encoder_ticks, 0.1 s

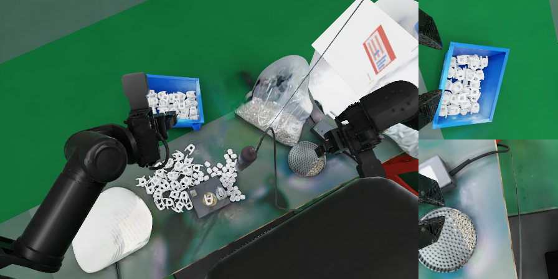R joints 15 -55 17 -101 79 -54 47, 170 -348 47, -7 2 -100, 14 99 1, 17. L joints -40 33 -62 -97 93 44 56, 458 57 160, 45 -14 -88, -30 -95 1, 60. Camera 171 38 981, 20 -10 -98, -45 -89 0
2223,1427,2240,899,2943,1430,2588,17,1590,2424,1345,939,3104,2550,2684,60

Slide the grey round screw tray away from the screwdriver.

2244,1390,2205,853,2880,1424,2632,26,1590,2424,1345,939,3104,2550,2684,60
